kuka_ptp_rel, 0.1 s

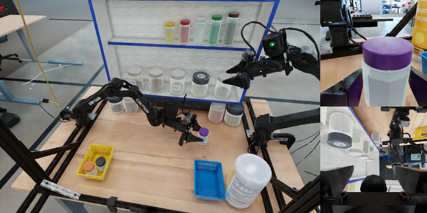R joints -16 40 66 -56 -1 0, 58 -252 349, 23 83 -50, -96 27 0, 80. L joints 1 145 86 52 19 3, -49 -186 88, -31 -94 -11, -95 31 0, 47. Camera -604 -89 740, 74 14 -66, 16 -99 -2

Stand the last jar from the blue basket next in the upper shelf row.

R: GRIP(79.8)
L: PTP_REL {A1 0.00, A2 -4.76, A3 -4.86, A4 0.19, A5 -4.13, A6 -0.74}
L: GRIP(26.6)
